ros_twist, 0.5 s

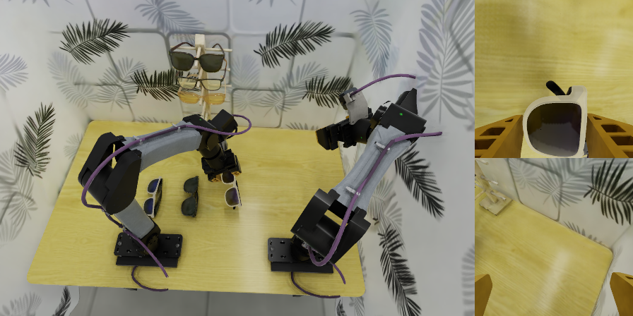R 269 -292 286, 66 40 -64, 51 -86 -2, 92. L 209 0 94, -6 -32 -95, 23 -93 29, 45. Camera -195 -49 871, 52 2 -86, 4 -100 0

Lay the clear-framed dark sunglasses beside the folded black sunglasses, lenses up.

right_twist: {linear: {x: 0.001, y: 0.001, z: 0.001}, angular: {x: 0.00, y: 0.00, z: 0.00}}
right_gripper: {position: 0.093}
left_twist: {linear: {x: -0.002, y: -0.026, z: -0.061}, angular: {x: 0.17, y: -0.02, z: -0.29}}
left_gripper: {position: 0.035}
